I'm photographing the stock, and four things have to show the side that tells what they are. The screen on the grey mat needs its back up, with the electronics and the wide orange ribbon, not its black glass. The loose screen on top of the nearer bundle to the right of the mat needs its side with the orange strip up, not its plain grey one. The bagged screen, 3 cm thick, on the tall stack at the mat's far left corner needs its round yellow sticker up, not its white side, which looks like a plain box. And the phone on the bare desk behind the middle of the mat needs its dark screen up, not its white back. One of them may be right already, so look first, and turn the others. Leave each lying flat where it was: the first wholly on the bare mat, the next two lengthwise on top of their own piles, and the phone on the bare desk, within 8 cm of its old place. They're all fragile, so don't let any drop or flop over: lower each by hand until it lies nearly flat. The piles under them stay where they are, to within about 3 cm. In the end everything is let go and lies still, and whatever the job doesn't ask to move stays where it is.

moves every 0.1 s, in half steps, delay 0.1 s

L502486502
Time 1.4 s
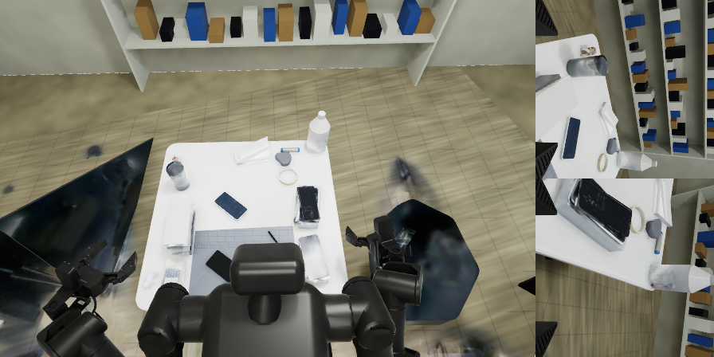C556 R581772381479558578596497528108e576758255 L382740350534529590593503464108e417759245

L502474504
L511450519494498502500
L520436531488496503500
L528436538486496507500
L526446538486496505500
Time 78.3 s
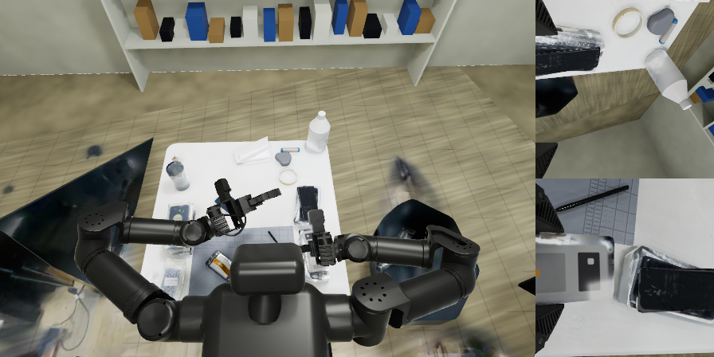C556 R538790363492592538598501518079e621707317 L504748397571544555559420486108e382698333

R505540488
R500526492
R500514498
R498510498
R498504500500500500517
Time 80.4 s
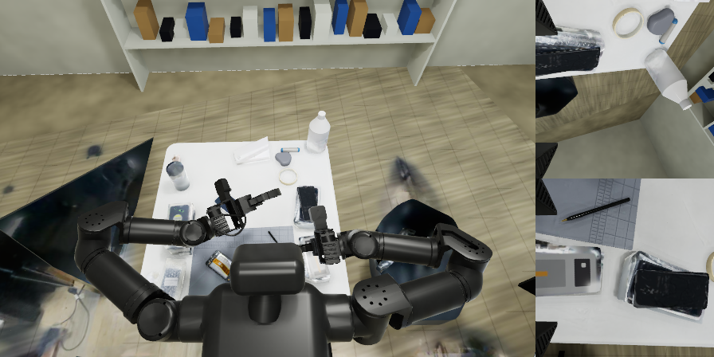C556 R538777360492592537598501519108e623702314 L504748397571544555559420486108e382698333

hold
hold
hold
hold
hold
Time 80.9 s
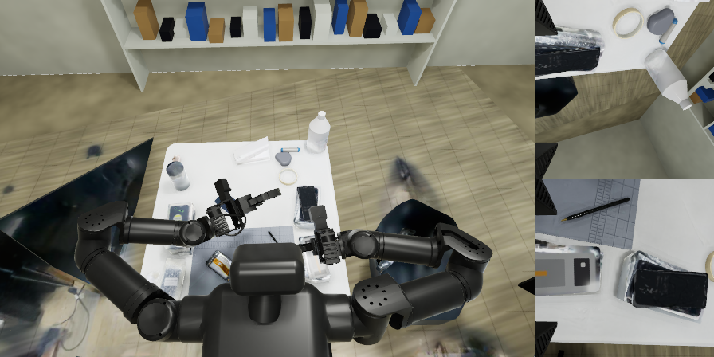C556 R538777360492592538598500519108e623702315 L504748397571544555559420486108e382698333

hold
hold
hold
hold
hold
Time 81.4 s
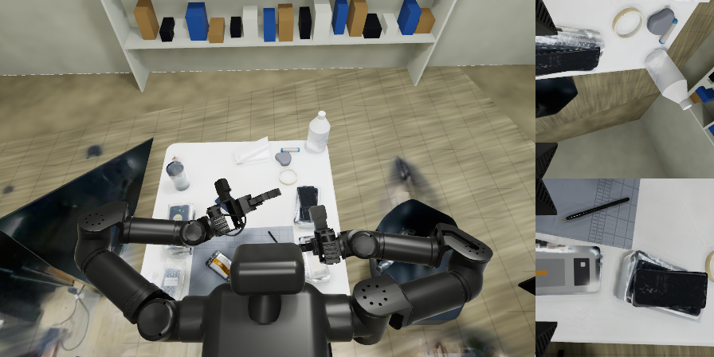C556 R539777360492592538598500519108e623702314 L504748397571544555559420486108e382698333

hold
hold
hold
hold
hold
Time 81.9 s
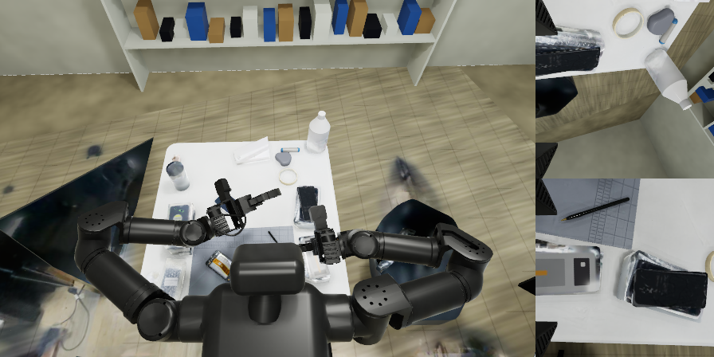C556 R539777360492592538598500519108e623702314 L504748397571544555559420486108e382698333

done
